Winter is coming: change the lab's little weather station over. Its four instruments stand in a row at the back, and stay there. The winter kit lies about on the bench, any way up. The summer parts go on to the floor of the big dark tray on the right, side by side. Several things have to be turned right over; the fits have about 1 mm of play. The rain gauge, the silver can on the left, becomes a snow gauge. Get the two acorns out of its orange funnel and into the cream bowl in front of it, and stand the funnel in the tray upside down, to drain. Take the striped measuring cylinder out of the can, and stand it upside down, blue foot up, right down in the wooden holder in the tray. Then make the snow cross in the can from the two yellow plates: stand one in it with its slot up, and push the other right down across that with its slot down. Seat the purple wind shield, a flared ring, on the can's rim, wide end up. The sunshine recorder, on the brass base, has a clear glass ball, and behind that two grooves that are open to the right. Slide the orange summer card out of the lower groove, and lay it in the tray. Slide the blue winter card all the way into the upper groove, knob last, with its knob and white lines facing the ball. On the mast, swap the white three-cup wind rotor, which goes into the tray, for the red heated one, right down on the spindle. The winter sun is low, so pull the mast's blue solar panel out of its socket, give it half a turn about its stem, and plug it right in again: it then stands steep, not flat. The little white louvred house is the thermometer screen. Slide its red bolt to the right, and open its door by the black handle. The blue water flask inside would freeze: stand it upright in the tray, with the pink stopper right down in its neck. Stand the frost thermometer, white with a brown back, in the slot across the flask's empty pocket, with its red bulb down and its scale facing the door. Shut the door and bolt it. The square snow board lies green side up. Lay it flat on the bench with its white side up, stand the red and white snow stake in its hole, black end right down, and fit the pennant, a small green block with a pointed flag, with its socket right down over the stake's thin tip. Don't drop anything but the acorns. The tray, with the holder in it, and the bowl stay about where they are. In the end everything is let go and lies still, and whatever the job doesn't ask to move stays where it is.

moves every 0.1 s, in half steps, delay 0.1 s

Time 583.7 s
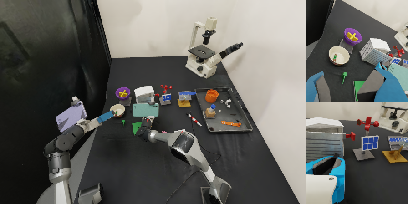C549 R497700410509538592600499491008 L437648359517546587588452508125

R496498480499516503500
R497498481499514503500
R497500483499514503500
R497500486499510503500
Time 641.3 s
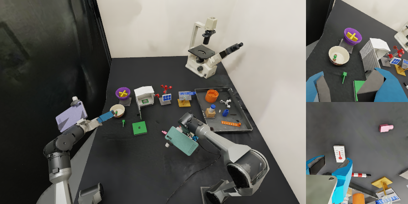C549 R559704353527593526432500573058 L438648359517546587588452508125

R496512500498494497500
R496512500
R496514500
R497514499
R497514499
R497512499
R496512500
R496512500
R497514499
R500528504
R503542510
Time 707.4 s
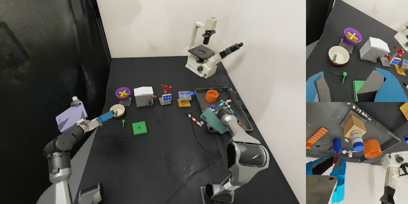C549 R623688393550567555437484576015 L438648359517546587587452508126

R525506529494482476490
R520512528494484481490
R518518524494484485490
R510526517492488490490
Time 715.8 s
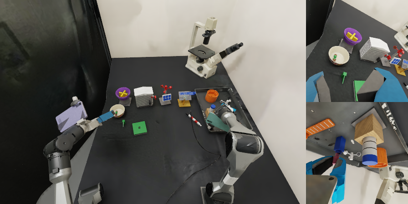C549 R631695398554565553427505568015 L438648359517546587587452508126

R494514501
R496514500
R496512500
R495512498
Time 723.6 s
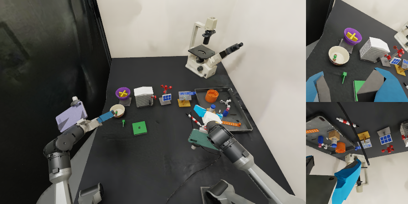C549 R573655363523561576408489537113 L438648359517546587587452508126

R421468477503474510500
R443474484502482508500
R441478485501480506500
R431480483501478506500
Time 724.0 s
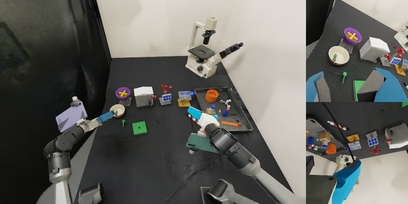C549 R563651360512561578405485526113 L438648359517546587587452508126

R416476480502474508500
R438480487502482508500
R439482488499484507500
R430486486499482507500
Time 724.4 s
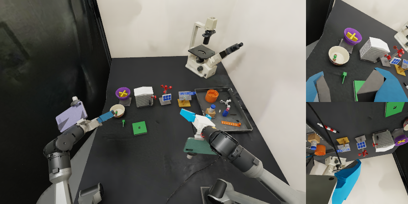C549 R551650356500562579402483513113 L438648359517546587587452508126

R415486483499478507500
R435492490498484505500
R434496493497486504500
R423502493497484502500
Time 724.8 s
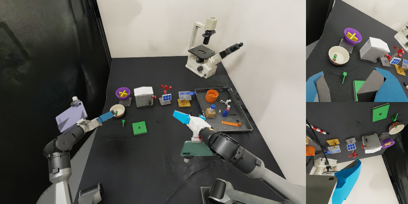C549 R542648353489562578402479503113 L438648359517546587587452508126

R407504490494482501500
R431502495497488502500
R429506496496488500500
R422512495495488498500
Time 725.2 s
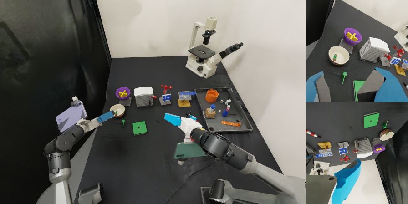C549 R530649351483564575402480495113 L438648359517546587587452508126

R408514494495484498500
R429510496497488499500
R428514499497490499500
R420520501496490497500
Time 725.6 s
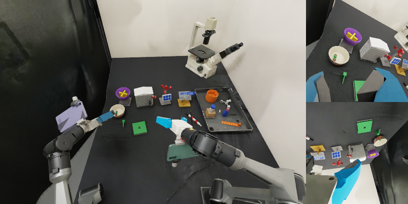C549 R520652349480568571402482489113 L438648359517546587587452508126

R407528501495488496500
R428518501497492499500
R429524503497492499500
R425532505498494497500
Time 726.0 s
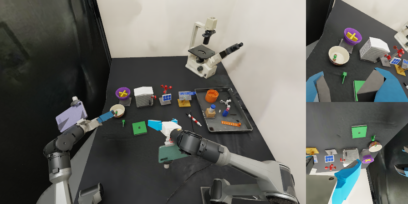C549 R509657349479570568402486485113 L438648359517546587587452508126

R414542506497492495500
R432530506498494497500
R438530512501494497500
R435538515500494496500
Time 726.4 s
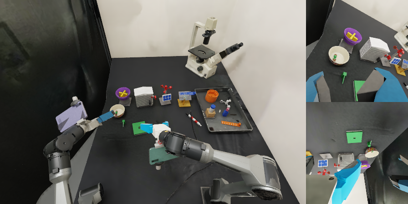C549 R500665348480573565402490482113 L438648359517546587587452508126

R427550520499494494500
R441534517
R446538523501496497500
R448544529501498497500
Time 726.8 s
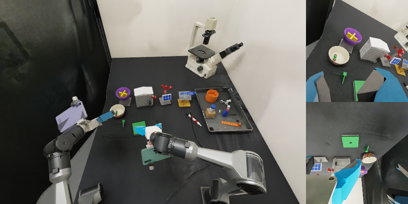C549 R492673350482576563402494480113 L438648359517546587587452508126

R441558535500498496500
R457540530
R463542536502500499500
R464548543502500499500
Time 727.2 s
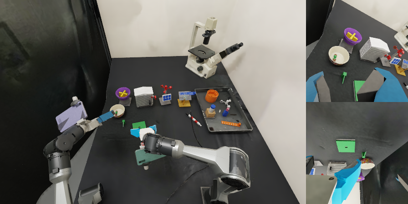C549 R486682352484578561402497478113 L438648359517546587587452508126

R459562550501500497500
R468544538
R472542541
R475540541503500501500
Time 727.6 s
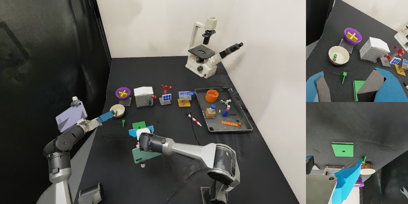C549 R482692357486579560402500478113 L438648359517546587587452508126

R475544546
R479534537
R484528534
R485522531503500501500
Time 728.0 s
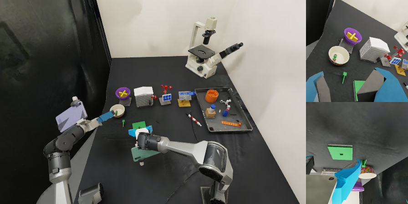C549 R480699361487579560402501478113 L438648359517546587587452508126

R487522530
R489522526
R489512522
R489510522
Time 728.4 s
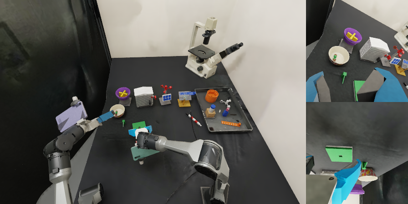C549 R480702363488579560402502478113 L438648359517546587587452508126

R491510521
R492514523
R492516523501500502500
R493514520
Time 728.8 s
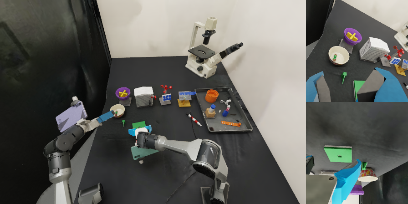C549 R479704365487579560402501478113 L438648359517546587587452508126

R494510517
R492504514
R491502512
R492502511
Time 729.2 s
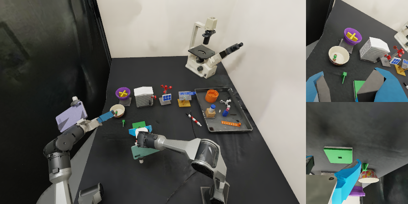C549 R479705366488579560402501478113 L438648359517546587587452508126

R492500511
R493500513
R493502513
R492502511
R492500511
R492502511
R492502511
R492502511
R492502511
R489516522
R488526527
R491524525
R493520524
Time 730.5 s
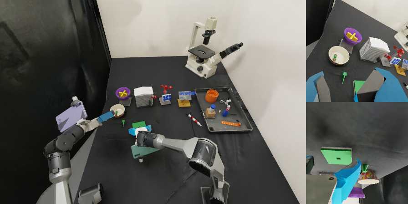C549 R478709368487579560402501478113 L438648359517546587587452508126

R490514524
R490512524
R492508518
R494508515
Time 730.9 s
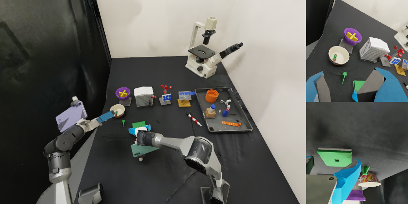C549 R478712371487579560402501478113 L438648359517546587587452508126

R494508515
R494506515
R495508512
R498508508
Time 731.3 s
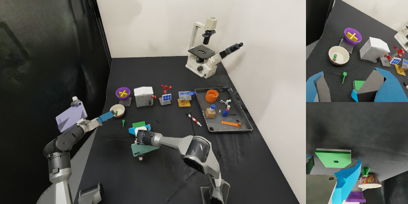C549 R477713372487579560402501478113 L438648359517546587587452508126

R497506506
R498504505
R502504503
R502504503
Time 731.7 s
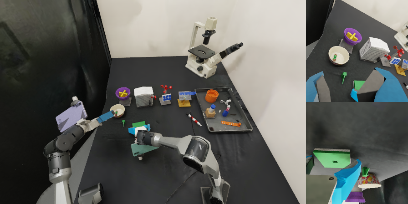C549 R477714373487579560402501478113 L438648359517546587587452508126

R502504503
R502504503
R502504503
R504504503
R503504501
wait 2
R502504499
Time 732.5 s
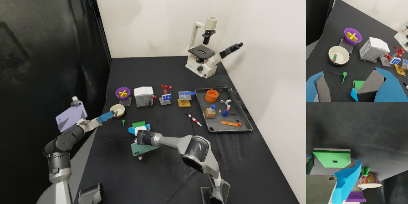C549 R477714373487579560402500478113 L438648359517546587587452508126

hold
R502504499
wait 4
R502500499500498500491
R502500499500498500491
R502500499500500500482
R500502496498500501482
R500502496498500501482
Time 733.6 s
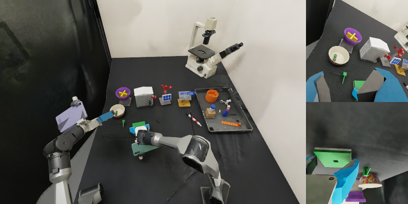C549 R477714374487578561403501478098 L438648359517546587587452508126

R499504494498500501482
R499504494498500501482
R499506494498500501491
R499504494497500499491
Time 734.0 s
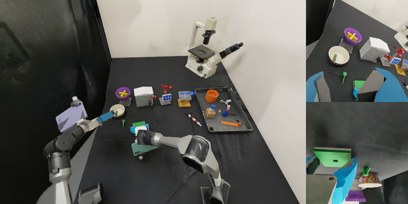C549 R477714374487578561403501477087 L438648359517546587587452508126

R499504494497500499491
R499504494
R499504494
R500504496
R500504496
R500504496
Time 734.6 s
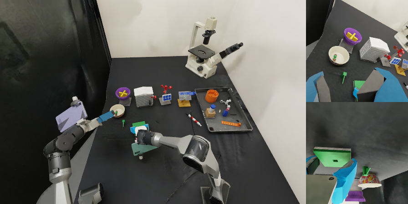C549 R477714374487578561403501477087 L438648359517546587587452508126

R500504496
R500504496
R500504496
R500504496
R501504497
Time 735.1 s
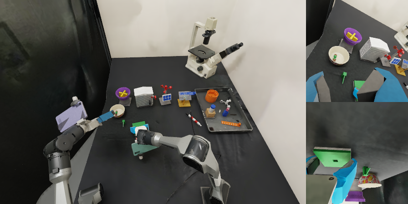C549 R477714374487578561403501477087 L438648359517546587587452508126

R503504498
R503504498
R503504498
R502500499
R503496498
R502492499
R502488499
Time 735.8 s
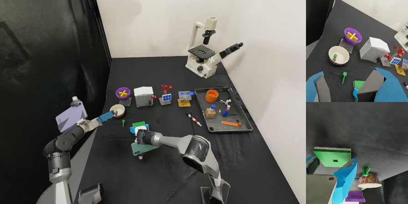C549 R477714374487579560403501477087 L438648359517546587587452508126

R503484501
R503482501
R501474502
R502466503
